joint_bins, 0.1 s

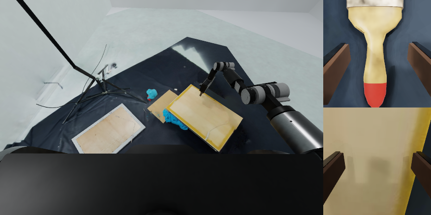R joints 166 -88 -104 2 15 74 -53, 760 -373 133, 0 0 -100, 77 -64 0, 58. L joints -20 -50 66 -50 27 -42 -73, -35 993 51, 39 9 -92, 23 -97 0, 49. Torso joints 76. Base. Camera 136 1 929, 51 0 -86, 0 -100 0

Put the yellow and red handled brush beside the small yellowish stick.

128 128 128 128 128 128 128 199 127 128 128 129 128 128 128 172 128 128 128 128
